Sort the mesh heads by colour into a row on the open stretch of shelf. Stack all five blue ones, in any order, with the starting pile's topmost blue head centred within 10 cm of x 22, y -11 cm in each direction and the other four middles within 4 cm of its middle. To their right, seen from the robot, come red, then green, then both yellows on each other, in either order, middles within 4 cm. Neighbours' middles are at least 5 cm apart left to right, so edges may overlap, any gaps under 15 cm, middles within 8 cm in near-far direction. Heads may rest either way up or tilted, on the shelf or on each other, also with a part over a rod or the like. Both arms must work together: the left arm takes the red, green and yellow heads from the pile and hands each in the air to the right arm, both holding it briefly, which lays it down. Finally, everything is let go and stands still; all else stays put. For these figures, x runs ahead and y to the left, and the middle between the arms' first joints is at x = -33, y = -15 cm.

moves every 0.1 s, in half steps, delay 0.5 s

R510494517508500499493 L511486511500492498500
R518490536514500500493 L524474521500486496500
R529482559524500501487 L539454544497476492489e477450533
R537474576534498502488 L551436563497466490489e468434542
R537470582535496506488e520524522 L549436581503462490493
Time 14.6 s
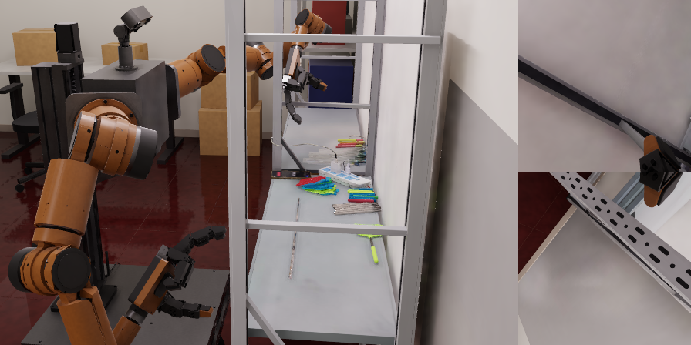C521 R471694558591539489461592502147e396661522 L558631812593535491480529406151e508614871

R535470583535496508487e522524522 L544430586503462488493
R533472585535494508492 L534436593505464489493
R533470583533494510494 L527438598507464489494
R540466576536492514500 L515458605513464493493e456444525
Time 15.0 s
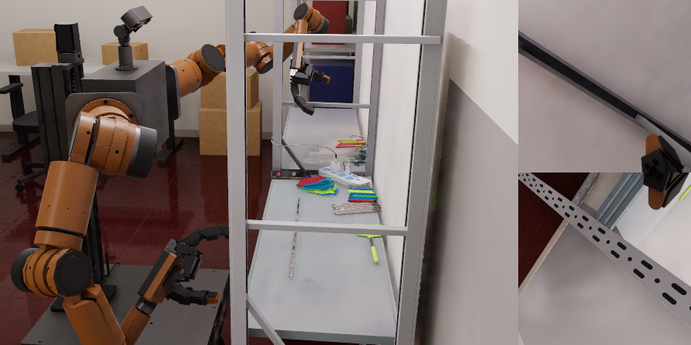C521 R476691570591542497459590517131e397664525 L566622820595531507498528404140e505608875

R548464571536492516500 L506476612518466498492e451444528
R556466554536494518500 L496502613525468505492
R563466539540496520500 L489530606532470513493
R563470527541498524500 L483548598534474518500
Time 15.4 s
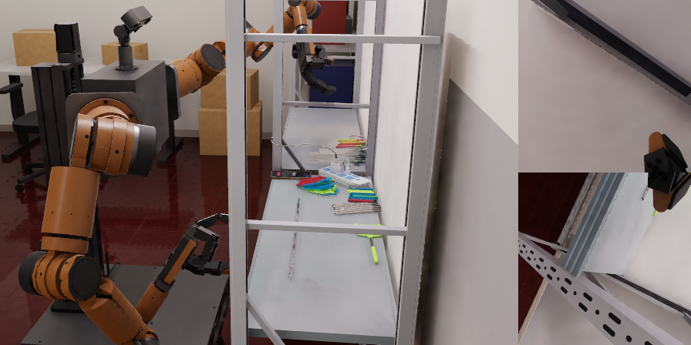C521 R484684589587548512451579538110e400670531 L574608841591522536528531409127e499596880

R562476517541498526500 L478560593535478522500
R557482510541498526500 L471566588535482524500e486482502
R553488506541498526500 L469568584535484524500e488484499
R549492505543498525500 L463570581537488526500
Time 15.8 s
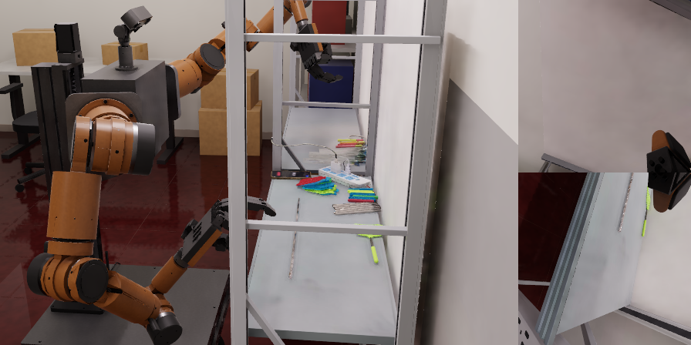C521 R497677601578554532439556556111e402675537 L574608866578515561548548427111e492588884

R549494503543496525500 L456570577535492528500
R547498507541494528500 L452570574534496531500
R545500511541492526500 L448572572534498531500
R544500517541490526500 L443570571532502531500
